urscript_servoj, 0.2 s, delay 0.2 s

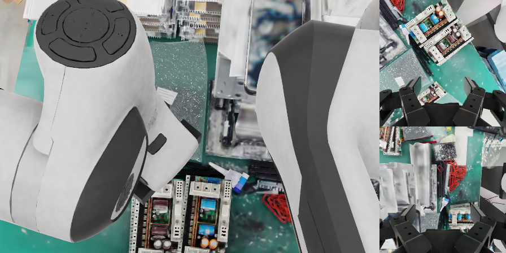R joints -1 -39 1 -152 0 113 46, 338 -157 321, 0 -1 -100, -100 2 0, 85. L joints -11 -45 1 -166 2 120 68, 284 103 245, -2 2 -100, -81 58 3, 67. Camera 118 8 874, 33 3 -94, 9 -100 0
servoj([-0.0105, -0.6873, 0.0108, -2.6550, -0.0026, 1.9730, 0.8011]) # right
rq_move(0) # right
servoj([-0.1997, -0.7785, 0.0106, -2.9056, 0.0281, 2.1020, 1.1914]) # left
rq_move(55) # left

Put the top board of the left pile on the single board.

servoj([-0.3087, -0.7832, 0.0298, -3.0107, 0.0473, 2.2107, 1.3856]) # left
rq_move(54) # left
